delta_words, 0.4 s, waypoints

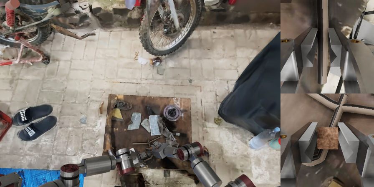R 58 1421 323, -39 88 27, 79 16 59, 27. L 14 1432 254, 27 96 6, 37 -5 -93, 15. Camera 1450, 0 90 44, 100 0 0

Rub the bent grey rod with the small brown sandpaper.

R right 6 down 2 near 17 tipaway 0 close 5 L right 1 ccw 1 close 15
